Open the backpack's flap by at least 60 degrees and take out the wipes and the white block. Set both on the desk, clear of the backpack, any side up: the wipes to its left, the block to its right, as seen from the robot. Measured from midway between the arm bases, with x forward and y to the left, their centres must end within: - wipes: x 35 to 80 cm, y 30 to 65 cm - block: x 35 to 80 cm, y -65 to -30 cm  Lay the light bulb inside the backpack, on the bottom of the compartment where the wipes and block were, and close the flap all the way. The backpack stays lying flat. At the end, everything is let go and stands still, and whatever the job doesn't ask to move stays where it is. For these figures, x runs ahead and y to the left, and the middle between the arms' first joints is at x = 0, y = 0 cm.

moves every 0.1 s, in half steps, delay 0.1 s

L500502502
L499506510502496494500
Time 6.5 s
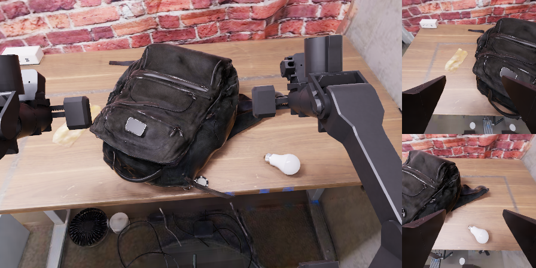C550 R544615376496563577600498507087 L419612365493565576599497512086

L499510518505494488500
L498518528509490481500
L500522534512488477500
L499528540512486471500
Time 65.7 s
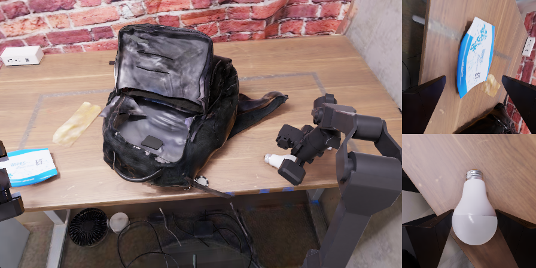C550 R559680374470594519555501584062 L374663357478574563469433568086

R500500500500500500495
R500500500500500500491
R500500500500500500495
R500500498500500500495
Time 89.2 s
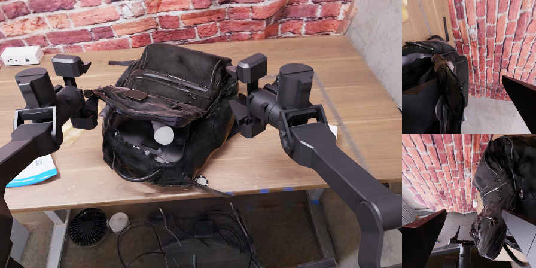C550 R511611386443522579511597481085 L429620401521519596498402520086

R507498492 L495518488
L493522489
L493526487
L493526489500498502500
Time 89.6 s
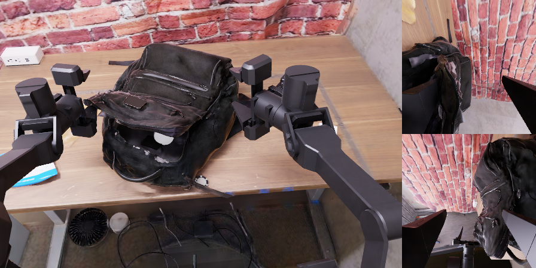C550 R513611384443522579511597481085 L427624399520519596498402520086

L493526489
L493524489
L493526487500498500500
L495522490
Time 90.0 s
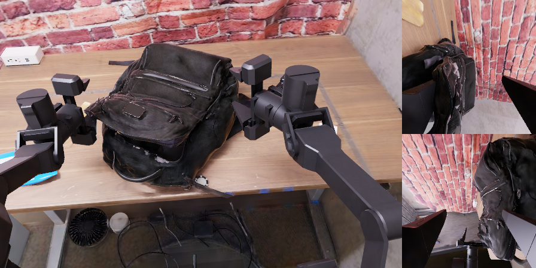C550 R513611384443522579511597481085 L426629396519520596498402520086

L494522494
L494526496
L496530494
L496530496500498500500
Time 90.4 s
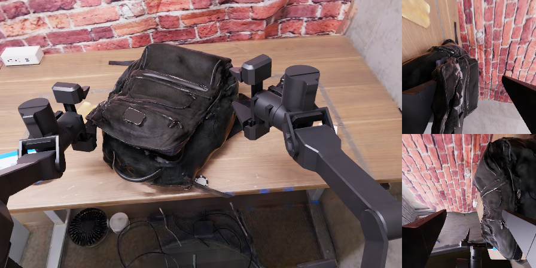C550 R513611384443522579511597481085 L425634395518520596498402520086

L496528496
L496528496
L496530494
L496524496
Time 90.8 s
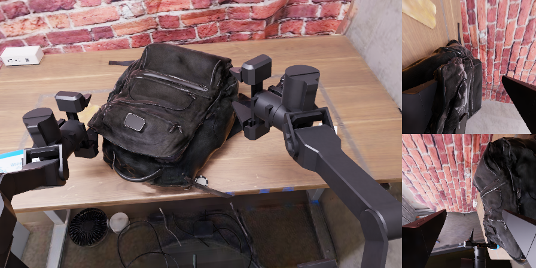C550 R513611384443522579511597481085 L425639394517520597498402520086

L495520492
L495522486
L493526481
L493524483
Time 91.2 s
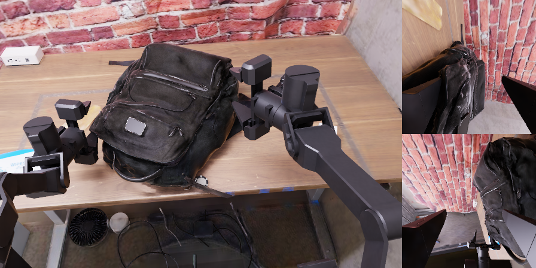C550 R513611384443522579511597481085 L423644392517519597498402520086

L495524484
L497516490
L497506488
L495500484
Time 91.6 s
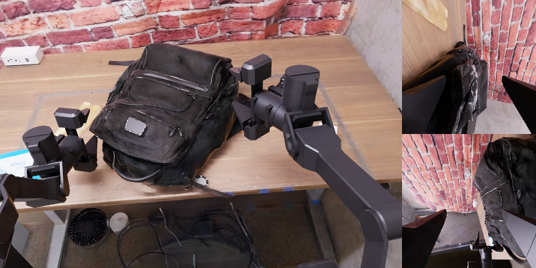C550 R513611384443522579511597481085 L423648389517519597498402520086

L493500479
L495496482
L495498484
L497498486
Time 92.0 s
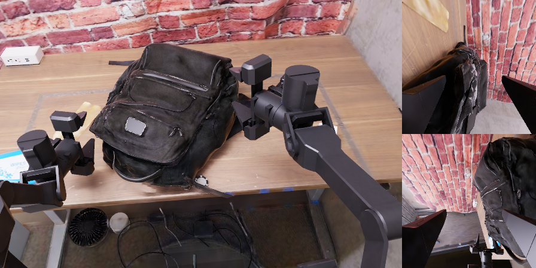C550 R513611384443522579511597481085 L421647386517519597497402520086

L497498488
L497498488
L497498488
L497498490
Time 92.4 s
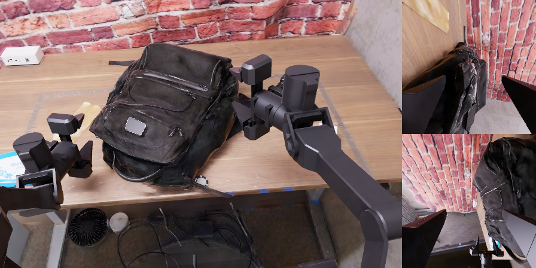C550 R513611384443522579511597481085 L421647384517519597497402520086

L497500490
L497500490
L497500490
L499498492
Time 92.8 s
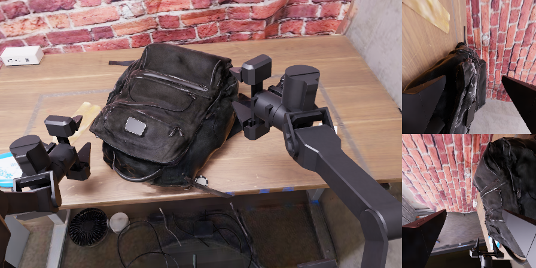C550 R513611384443522579511597481085 L420646381517519597497402520086

L499498492
L497500490
L497498490
L497498490
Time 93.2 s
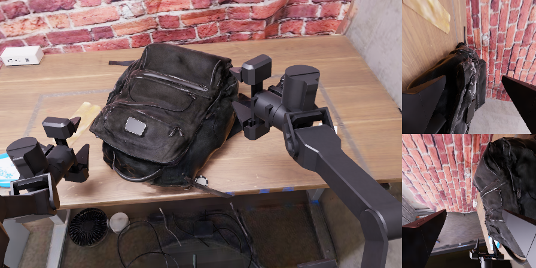C550 R513611384443522579511597481085 L419646380517519597497402520086

L499500492
L498500496
hold
hold
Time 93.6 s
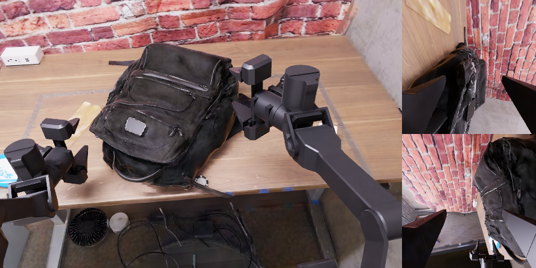C550 R513611384443522579511597481085 L419646379517519597497402520086

hold
hold
hold
hold
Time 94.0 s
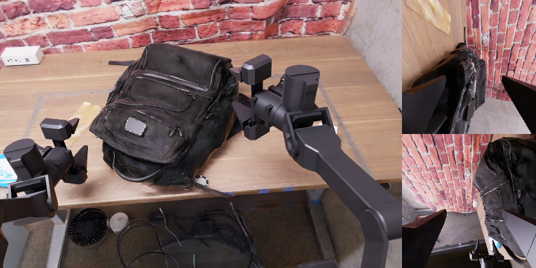C550 R513611384443522579511597481085 L419646379517519597497402520086

hold
hold
hold
hold
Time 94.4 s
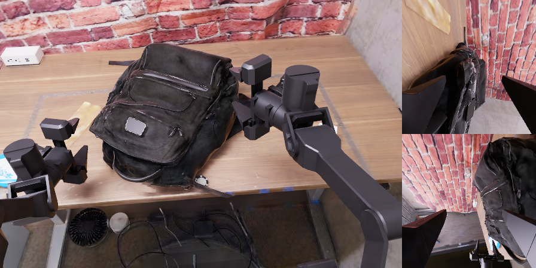C550 R513611384443522579511597481085 L419646379517519597497402520086

hold
hold
hold
hold
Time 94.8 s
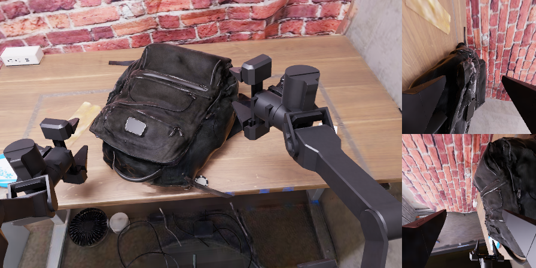C550 R513611384443522579511597481085 L419646379517519597497402520086

done
